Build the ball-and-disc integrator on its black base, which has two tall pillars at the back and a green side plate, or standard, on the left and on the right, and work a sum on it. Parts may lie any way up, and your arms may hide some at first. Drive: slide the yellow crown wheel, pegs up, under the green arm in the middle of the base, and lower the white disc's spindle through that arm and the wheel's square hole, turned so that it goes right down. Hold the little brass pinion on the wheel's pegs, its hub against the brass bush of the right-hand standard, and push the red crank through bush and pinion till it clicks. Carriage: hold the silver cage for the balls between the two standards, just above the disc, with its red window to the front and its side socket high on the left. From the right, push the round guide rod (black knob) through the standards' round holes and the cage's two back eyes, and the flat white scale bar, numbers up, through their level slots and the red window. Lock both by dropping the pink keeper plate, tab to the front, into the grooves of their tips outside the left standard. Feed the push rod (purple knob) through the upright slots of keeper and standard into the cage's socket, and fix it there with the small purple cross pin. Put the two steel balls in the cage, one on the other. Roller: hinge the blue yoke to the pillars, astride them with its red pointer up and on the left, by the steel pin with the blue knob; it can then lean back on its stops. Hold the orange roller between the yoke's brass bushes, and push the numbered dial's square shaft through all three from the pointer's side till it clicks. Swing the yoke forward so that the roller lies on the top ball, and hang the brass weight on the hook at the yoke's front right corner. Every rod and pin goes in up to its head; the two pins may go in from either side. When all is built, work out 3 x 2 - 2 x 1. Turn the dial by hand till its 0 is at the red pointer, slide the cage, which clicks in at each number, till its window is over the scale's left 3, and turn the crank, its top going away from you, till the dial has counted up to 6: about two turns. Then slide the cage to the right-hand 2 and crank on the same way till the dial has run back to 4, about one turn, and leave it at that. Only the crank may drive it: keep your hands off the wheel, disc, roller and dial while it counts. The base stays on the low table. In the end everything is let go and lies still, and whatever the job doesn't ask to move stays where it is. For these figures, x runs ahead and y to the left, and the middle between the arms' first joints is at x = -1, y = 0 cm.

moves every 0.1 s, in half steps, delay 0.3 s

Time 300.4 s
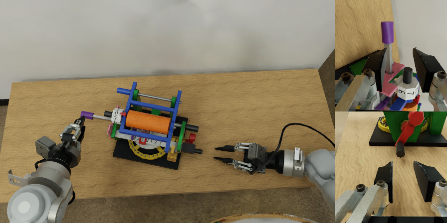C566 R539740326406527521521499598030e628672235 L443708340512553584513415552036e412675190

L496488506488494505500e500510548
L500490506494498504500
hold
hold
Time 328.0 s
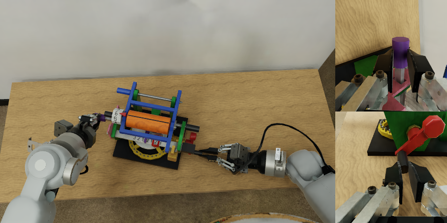C566 R527742327406527521522499598014e621677235 L452720348516570570516428568020e414682211

L492500500
L492500500
L492500500
L494500500
L496500500
hold
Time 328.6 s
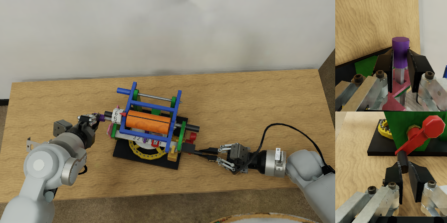C566 R527742327406527521522499598014e621677235 L451720348517570570516428568020e413681211

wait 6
L498502500
hold
hold
hold
hold
L500502500500500500518
L500502498500500500518
L497480480500500500515
L496454462
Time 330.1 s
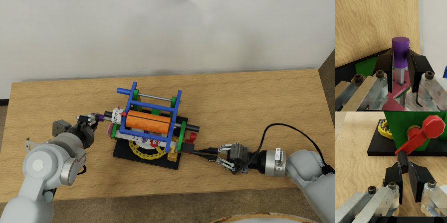C566 R527742327406527521522499598014e621677235 L450720348516570570516428568021e413681210

L498428466
L501418476
L504432490
L506456496
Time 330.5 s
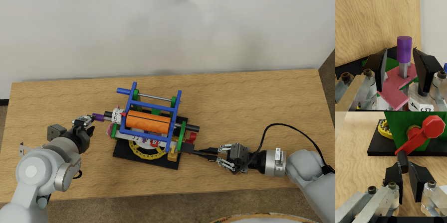C566 R527742327406527521522499598014e621677235 L448716343515571569516430569036e411679207

L508478498
L506486502
L506492502
L506492502
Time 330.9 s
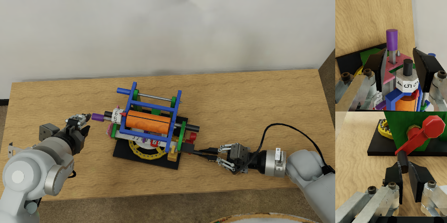C566 R527742327406527521522499598014e621677235 L448706340515571569516429569036e408677207

L506494502
L506494502
L504494500
L504496500
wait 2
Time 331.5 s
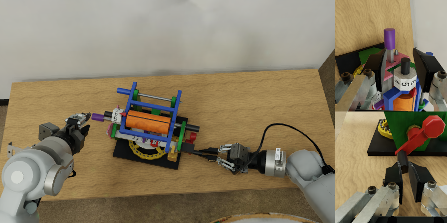C566 R527742327406527521522499598014e621677235 L448706340516570569516429568036e408677207

hold
R498490494
R497482486
R497474488
R496472490
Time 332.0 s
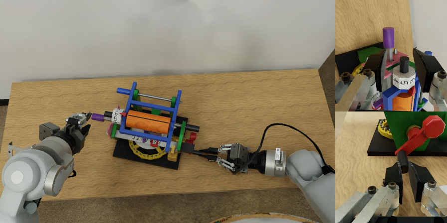C566 R527742326406527521522499598014e622677235 L448705340516570569516429568036e408677207

R498470496
R498468502
R500470508
R501470514
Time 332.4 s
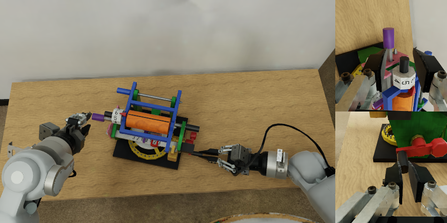C566 R526737324406527521522499598014e624675232 L448705340516570569516429568036e408677207

R503472520
R505472526
R504480532
R506484536
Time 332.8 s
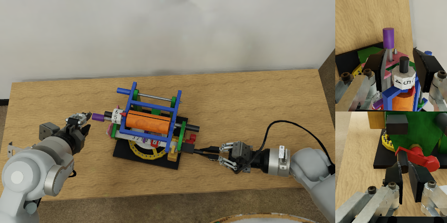C566 R527732326406527521522500598014e626674233 L448705340516570569516429568036e408677207

R506492538
R508500538
R508510534
R507516528
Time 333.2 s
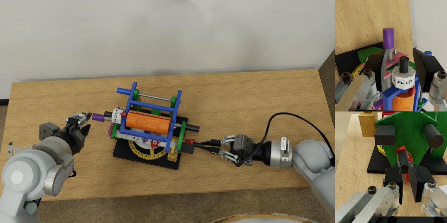C566 R527730330406527520521500598014e625674236 L448705340516570569516429568036e408677207

R507522524
R505526518
R503530512
R502532506
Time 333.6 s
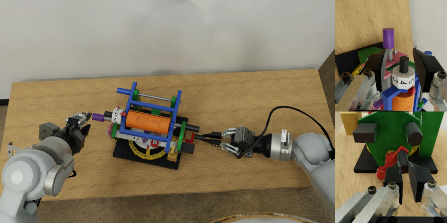C566 R528731336406526521522499598014e623675240 L448705340516570570516429568036e408677207

R500532498
R498530492
R497528486
R495526482
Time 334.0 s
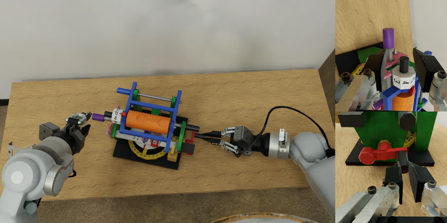C566 R529737338406526522522499598014e619677242 L448705340516570570516429568036e408677207

R493522474
R493518472
R491508472
R493500474
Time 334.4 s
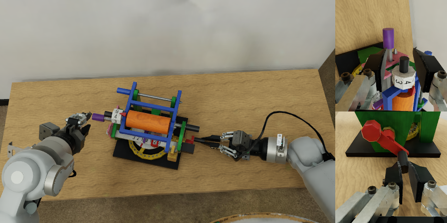C566 R529742335406527521522499598014e618678241 L448705340516570570516429568036e408677207

R493496474
R495492480
R495492484
R496494492
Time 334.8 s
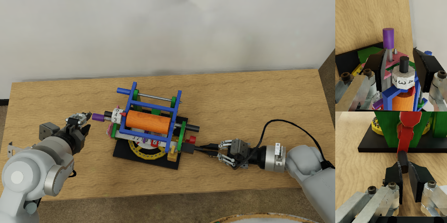C566 R527743329406527521522499598014e620678238 L448705340516570570516429568036e408677207

R496490490
R497482484
R497486488
R498494496e496504492
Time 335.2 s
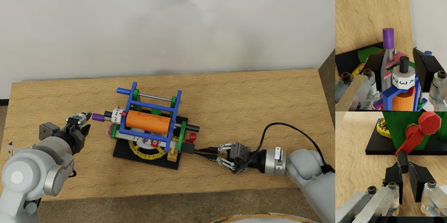C566 R527742327406527521522499598014e621678235 L448705340516570570516429568036e408677207

Re492506494
hold
hold
hold
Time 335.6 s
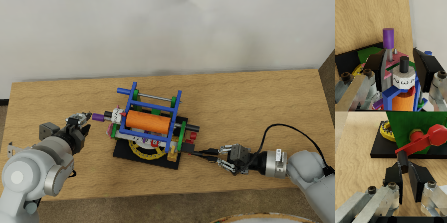C566 R526740325406527521522499598014e622677233 L448705340516570570516429568036e408677207

hold
R500500498
R500500498500500500535
R500500500500500500535
R500500502500500500529
R500498504500500500510
R500498504
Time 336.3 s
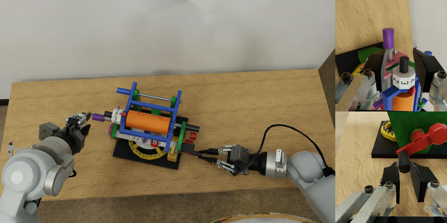C566 R526741325406527521522499598028e622677233 L448705340516570570516429568036e408677207

hold
hold
hold
R528492495
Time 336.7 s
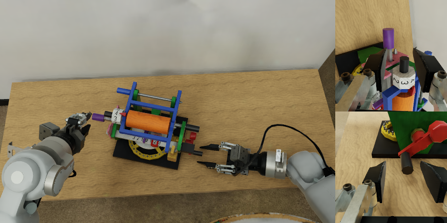C566 R526740325406527521521499598047e623677232 L448705340516570570516429568036e408677207

R549486490
R555488491
R528490493
R522492493
R524490493
R528492495
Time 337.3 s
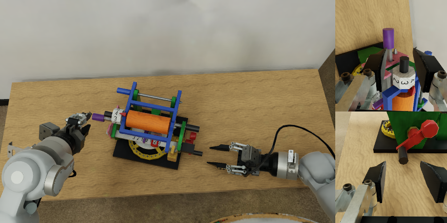C566 R535738323406527521522500598047e626674231 L448705340516570570516429568036e408677207

R520492495
R516494495
R514494497
R516494497
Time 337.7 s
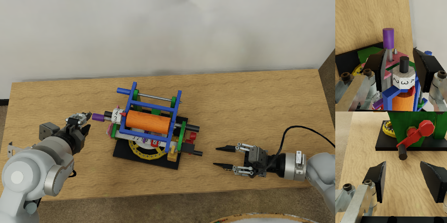C566 R539737323406527521522500598047e628672230 L448705340516570570516429568036e408677207

R516494497
R516496497
R508496498
R504498500
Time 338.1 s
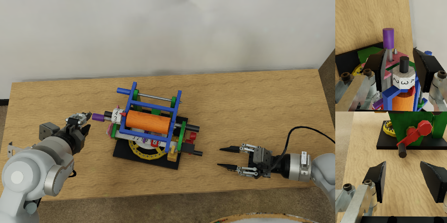C566 R542736322406527521521500598047e629671229 L448705340516570570516429568036e408677207

hold
hold
hold
hold
